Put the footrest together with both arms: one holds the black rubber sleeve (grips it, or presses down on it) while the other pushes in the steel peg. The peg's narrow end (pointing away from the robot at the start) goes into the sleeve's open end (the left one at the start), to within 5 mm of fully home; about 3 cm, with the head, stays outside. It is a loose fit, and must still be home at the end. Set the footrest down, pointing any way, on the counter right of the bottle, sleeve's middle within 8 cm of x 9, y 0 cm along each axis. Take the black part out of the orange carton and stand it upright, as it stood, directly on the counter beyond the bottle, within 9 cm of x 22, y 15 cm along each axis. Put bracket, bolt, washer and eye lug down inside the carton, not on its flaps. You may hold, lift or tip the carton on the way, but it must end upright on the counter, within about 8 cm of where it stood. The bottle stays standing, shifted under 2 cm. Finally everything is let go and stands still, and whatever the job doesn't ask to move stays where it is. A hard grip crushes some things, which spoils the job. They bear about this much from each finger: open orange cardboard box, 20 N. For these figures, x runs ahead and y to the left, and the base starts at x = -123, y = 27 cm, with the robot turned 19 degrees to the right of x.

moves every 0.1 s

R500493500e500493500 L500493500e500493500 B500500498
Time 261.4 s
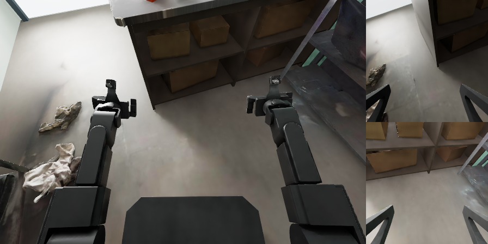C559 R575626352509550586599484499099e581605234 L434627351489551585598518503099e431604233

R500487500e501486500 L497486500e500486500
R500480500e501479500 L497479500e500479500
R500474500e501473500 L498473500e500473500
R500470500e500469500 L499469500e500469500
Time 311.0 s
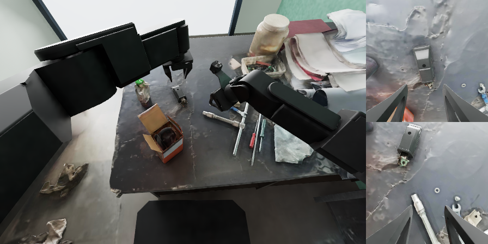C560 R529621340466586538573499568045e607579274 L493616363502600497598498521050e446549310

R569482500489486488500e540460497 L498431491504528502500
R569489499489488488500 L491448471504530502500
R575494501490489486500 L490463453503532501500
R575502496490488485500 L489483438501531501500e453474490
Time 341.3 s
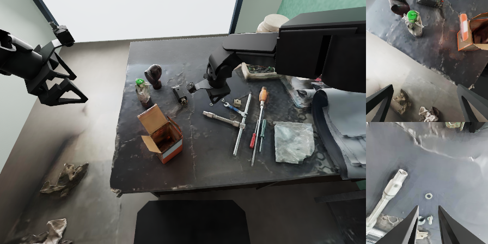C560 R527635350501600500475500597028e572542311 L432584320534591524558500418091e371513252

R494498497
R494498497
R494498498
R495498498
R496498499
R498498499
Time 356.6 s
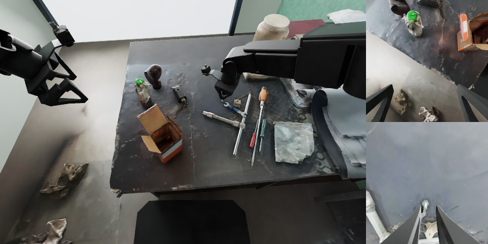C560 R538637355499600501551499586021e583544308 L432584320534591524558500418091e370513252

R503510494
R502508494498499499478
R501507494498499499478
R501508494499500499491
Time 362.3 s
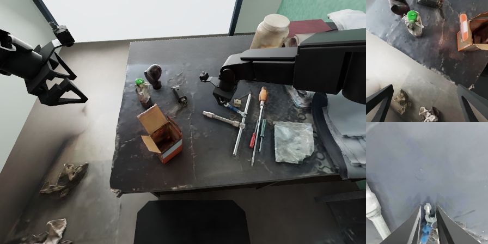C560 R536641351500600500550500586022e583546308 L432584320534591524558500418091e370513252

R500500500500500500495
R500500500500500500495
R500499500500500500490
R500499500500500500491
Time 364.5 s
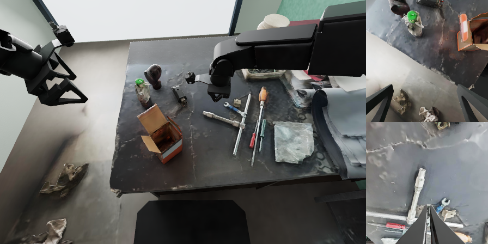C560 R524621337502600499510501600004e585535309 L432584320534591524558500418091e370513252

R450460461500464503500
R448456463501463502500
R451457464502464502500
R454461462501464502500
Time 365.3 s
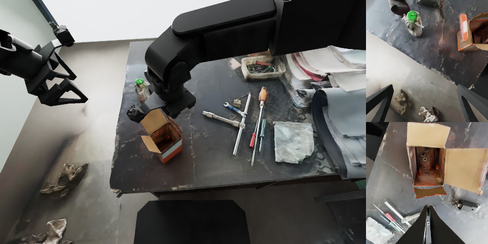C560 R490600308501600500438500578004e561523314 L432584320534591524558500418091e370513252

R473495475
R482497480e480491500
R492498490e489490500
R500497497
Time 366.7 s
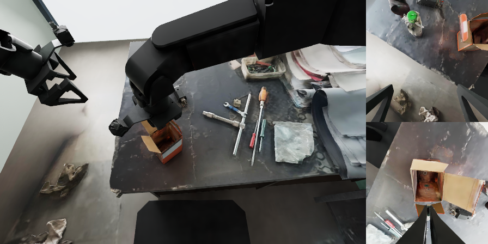C560 R484602302499600501436499577004e553523314 L432584320534591524558500418091e370513252

R500546499
R499553499
R498552499
R498541500
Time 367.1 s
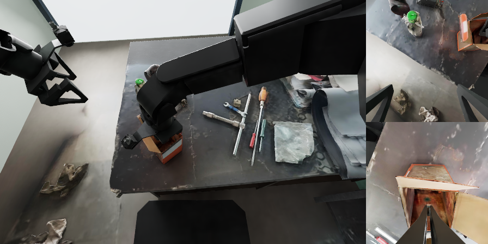C560 R484621302499600500436500577004e551535314 L432584320534591524558500418091e370513252

R500532500e497529495
R498521502e498522496
R496517499
R496508503500502501514
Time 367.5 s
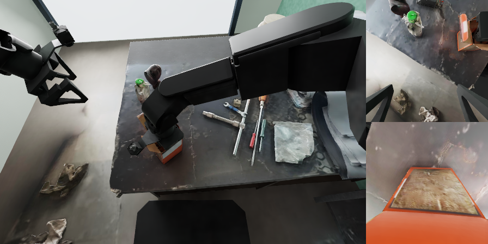C560 R485629302501600500437501577005e550542312 L432584320534591524558500418091e370513252

R496503502500501500507
R496502500
R496502500
R496502499
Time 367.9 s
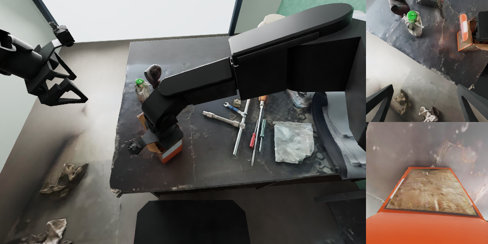C560 R484629302501600500437501578011e550543312 L432584320534591524558500418091e370513252

R497502500
R497501499
R498499500
R498499501
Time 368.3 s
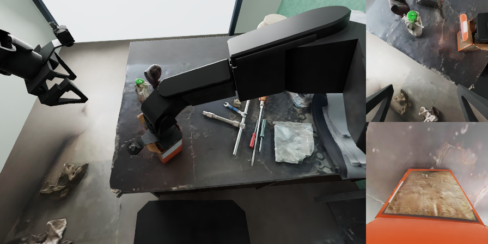C560 R484629302500600499437501578011e550543312 L432584320534591524558500418091e370513252

hold
hold
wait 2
R500492500
R500485500
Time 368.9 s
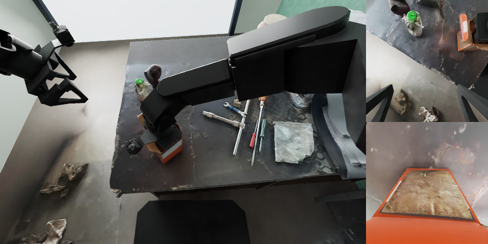C560 R483629302501600499438501578011e550542312 L432584320534591524558500418091e370513252

R500469499
R501455501
R500444503e514466506
R504443503e515463505
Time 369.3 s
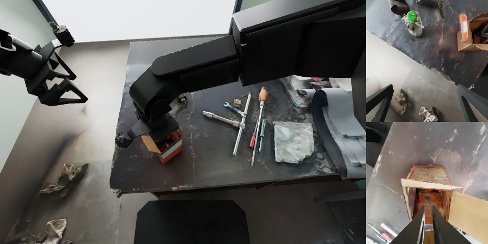C560 R482612301501600499437502578011e551534314 L432584320534591524558500418091e370513252

R509446505
R513448509502501501500
R519467513502514501500
R524485515501525500500e527475499
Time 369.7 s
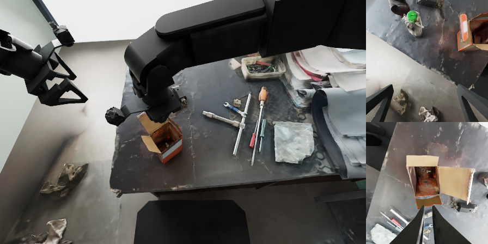C560 R485597304499600500449500586011e558522314 L432584320534591524558500418091e370513252

R534500515499531500505e532484498
R540505521502532497505
R543509519499534498506
R542512517498534499500
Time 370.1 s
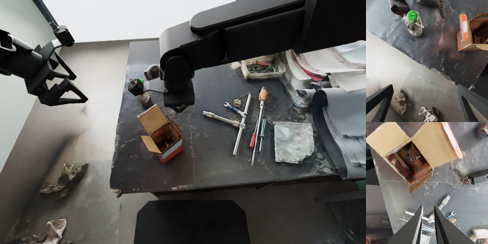C560 R497598314499600502496498600017e570521313 L432584320534591524558500418091e370513252

R541514515498534500505
R540512515498534500500e531503493
R539511515498534500505e528501492
R540511518499533498500
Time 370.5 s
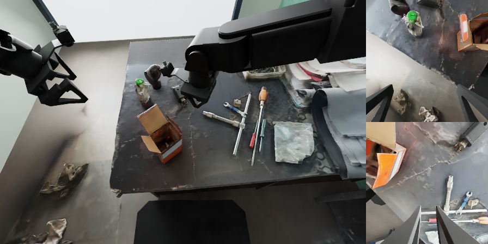C560 R510603322499600501546499589022e581524311 L432584320534591524558500418091e370513252

R540511518499534499505
R539513518499535500500
R538511519499536501506
R538510523499537500500
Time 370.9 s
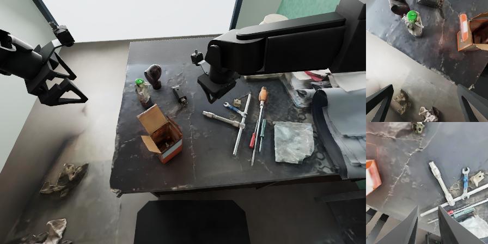C560 R523608329500600500583500556028e590530308 L432584320534591524558500418091e370513252

R539510523499537500505
R538510524500536500500
R540511523500537500505
R541512524500537500500
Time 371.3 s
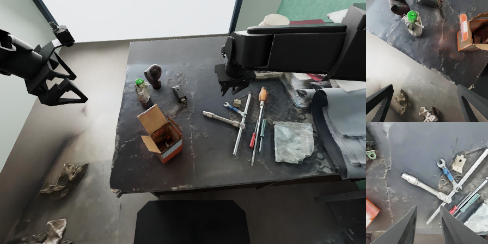C560 R536612339500600501600500508033e595537305 L432584320534591524558500418091e370513252

R538516521499533500505
R536520520499529500500e510528489
R531531516499517500500e507529489
R527541512499507500500
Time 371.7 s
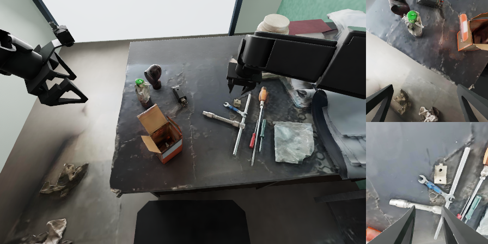C560 R546622346498600501598502479037e597547302 L432584320534591524558500418091e370513252

R523534507499504499500
R517521506499503499500
R510507505
R506501503
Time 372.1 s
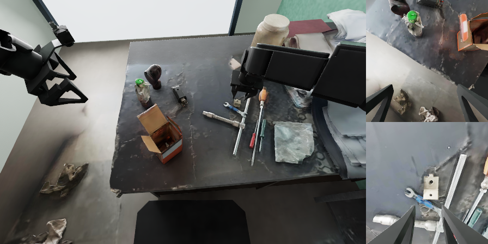C560 R551630348499600499597501476037e597551300 L432584320534591524558500418091e370513252

R503499501
R502499501
R502499501
R502499500
R502499500
R502499500
hold
R503506503500502500500
R505513506500504500500
R506521503500504500500
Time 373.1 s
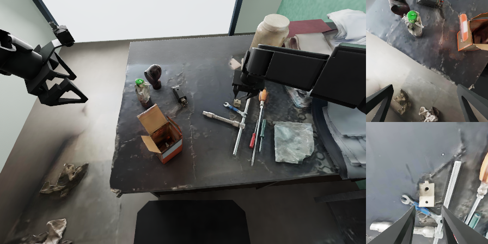C560 R553633350500600501596501473037e597553300 L432584320534591524558500418091e370513252

R499525499
R495520497
R495514499
R496506501
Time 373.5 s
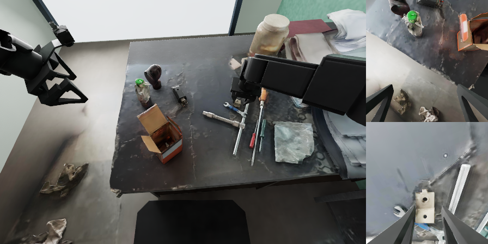C560 R554640349500600500596501472037e595557299 L432584320534591524558500418091e370513252

R496502501
R496501500499500500495
R495500500499500500495
R495500500500499500490
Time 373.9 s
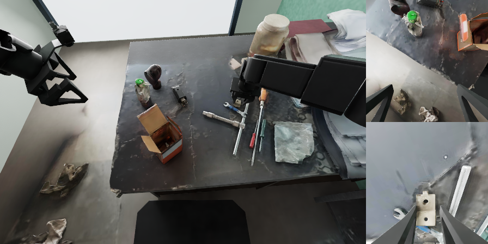C560 R553640350500600500596500472031e594557299 L432584320534591524558500418091e370513252

R496499500500499501490
R497499499500499500490
R498499499500500500490
R498500500500500500495
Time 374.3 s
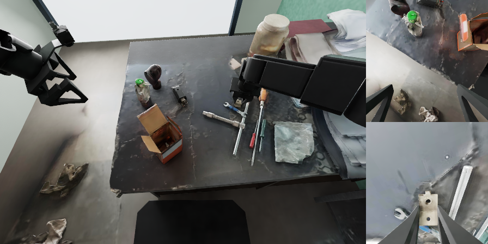C560 R553640350500600500596500472024e594557299 L432584320534591524558500418091e370513252

R498500500500499501495
R497500499500499501495
R498500499500500500505
hold
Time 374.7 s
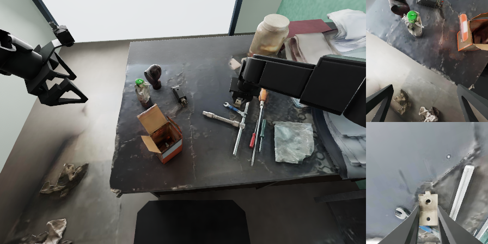C560 R553640350499600500596501472024e594557299 L432584320534591524558500418091e370513252

hold
hold
hold
R501493500
R501486500
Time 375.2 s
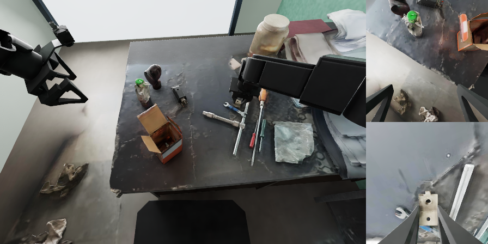C560 R552640349500600499596500472024e594557300 L432584320534591524558500418091e370513252

R497472499500496500500
R495459499501493500500
R492460497503480500500
R487471490503469500500
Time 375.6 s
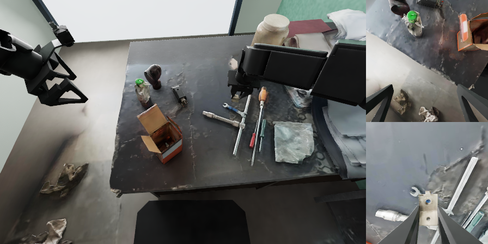C560 R546628347498600500600502492024e596550301 L432584320534591524558500418091e370513252

R482480481501466498500
R479480480501465498500
R478478482501464499500e503482503
R480478483501465499500e502483503
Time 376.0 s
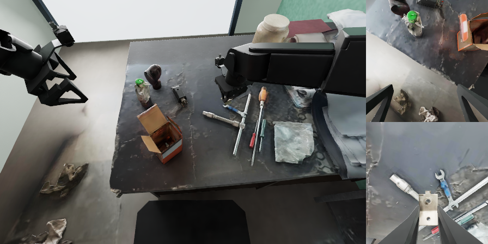C560 R535622339499600499590501544024e596542303 L432584320534591524558500418091e370513252

R479481481500467500500
R480479483501466499500
R477478484502465499500
R474479483502465500500
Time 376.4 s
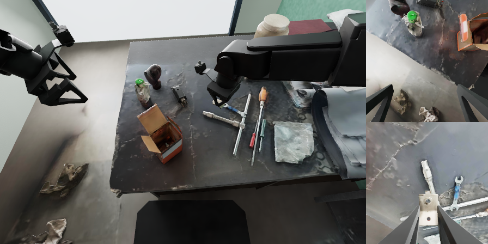C560 R527615331499600499558501581024e594536305 L432584320534591524558500418091e370513252

R470479482501464500500
R472479483501465499500
R473479484502466499500
R473480484502465500500
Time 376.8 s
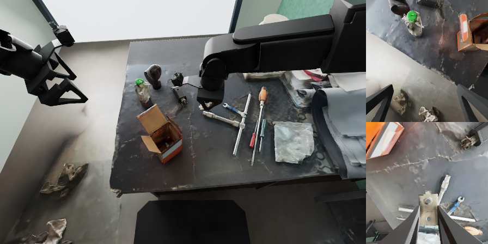C560 R515609323499600498510502599024e586530309 L432584320534591524558500418091e370513252

R473480483501465500500e472472510
R473480485502465499500e468472510
R474480487503465499500
R473482486502466500500
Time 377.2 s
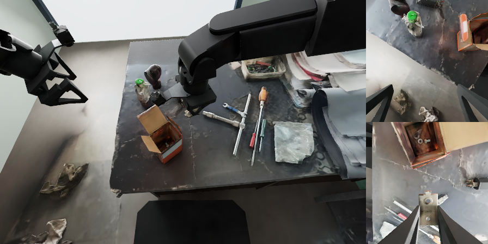C560 R504602314499600498457501590024e574522313 L432584320534591524558500418091e370513252

R472486486502474499500
R468488487502481499500
R465493482502489500500
R462496481502498500500
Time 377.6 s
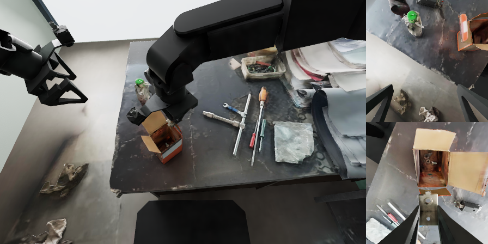C560 R491599306500600499438500578024e561520314 L432584320534591524558500418091e370513252

R472498484
R480498488
R493499496
R498499499
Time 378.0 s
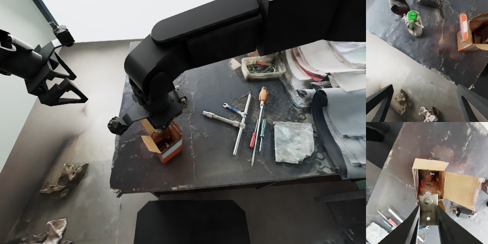C560 R484599302500600500437500578024e554520314 L432584320534591524558500418091e370513252

hold
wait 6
R500507501
R500515502
R501532502
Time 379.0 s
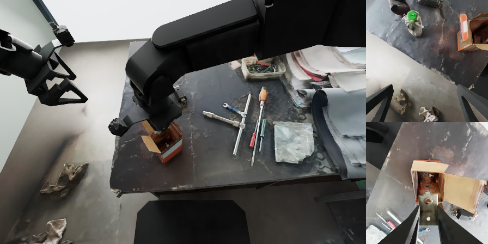C560 R484602302499600500437499578024e553524314 L432584320534591524558500418091e370513252

R502544503
R502552499
R501553499
R501542500
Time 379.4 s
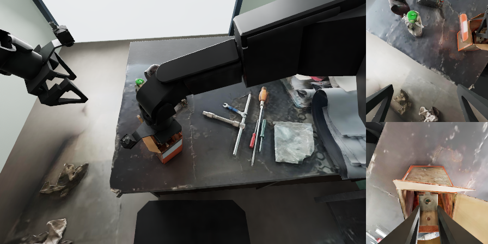C560 R483621301499600499437500578024e551536314 L432584320534591524558500418091e370513252

R503531501e497526496
R502520503e500519496
R500516501
R500507504501500500514
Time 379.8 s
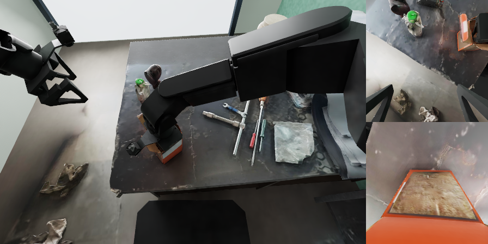C560 R484629301500600499438501578026e550543312 L432584320534591524558500418091e370513252

R500502505501500500507
R500501503
R500500503
R500500502
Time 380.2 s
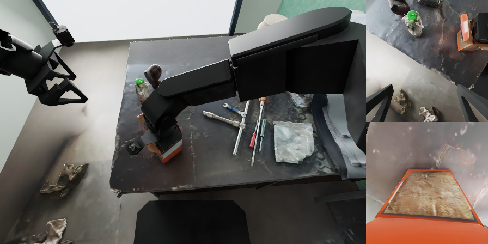C560 R484629301500600499438500578032e550544312 L432584320534591524558500418091e370513252

R500500502
R500500502
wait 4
R500493501
R500486501
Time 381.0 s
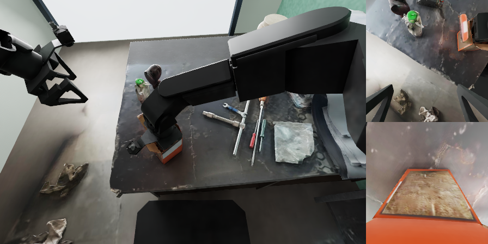C560 R484629302500600500438500578032e550542312 L432584320534591524558500418091e370513252

R500469500
R499454500
R499444501
R502443501e514464504
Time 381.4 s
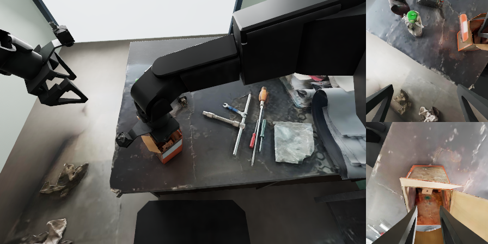C560 R482612301501600499437501578032e551532314 L432584320534591524558500418091e370513252

R509439506e518456503
R512435509
R523444521
R530458527
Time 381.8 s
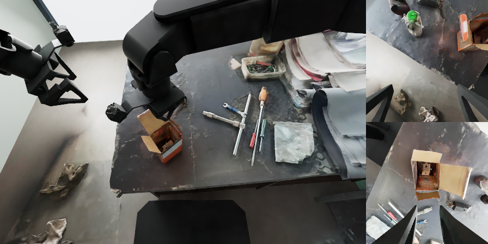C560 R487591306500600500436500577032e557516314 L432584320534591524558500418091e371513252

R528476523e525468495
R519485517501503500500e515473495
R512491509
R507498503
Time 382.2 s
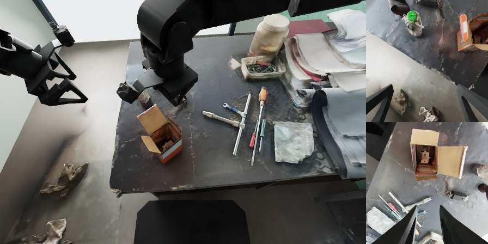C560 R492585311500600501436499577032e562508313 L432584320534591524558500418091e370513252

R507500502
R506500501
R506500501
R506500501
R505500502
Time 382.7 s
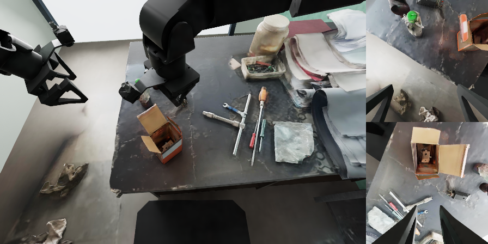C560 R493585311500600501437500578032e563508313 L432584320534591524558500418091e370513252

R504500501
hold
hold
hold
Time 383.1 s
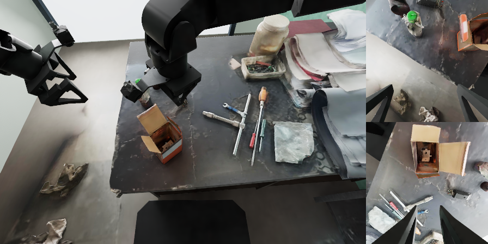C560 R493585311500600501438500578032e564508313 L432584320534591524558500418091e370513252

hold
hold
hold
hold
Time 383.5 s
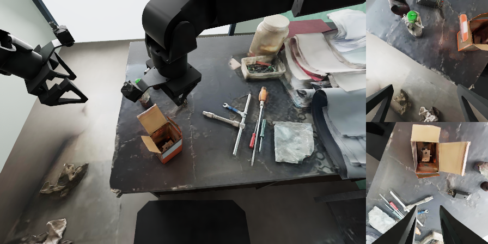C560 R494585312500600501438500578032e564508313 L432584320534591524558500418091e370513252

hold
hold
hold
hold
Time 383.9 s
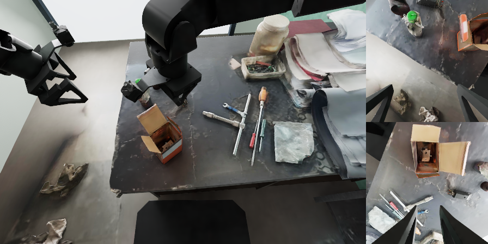C560 R494585312500600501438500578032e564508313 L432584320534591524558500418091e370513252

hold
hold
hold
hold
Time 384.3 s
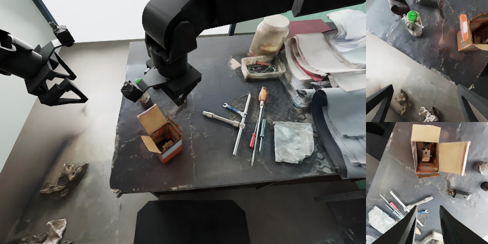C560 R494585312500600501438500578032e564508313 L432584320534591524558500418091e370513252

done
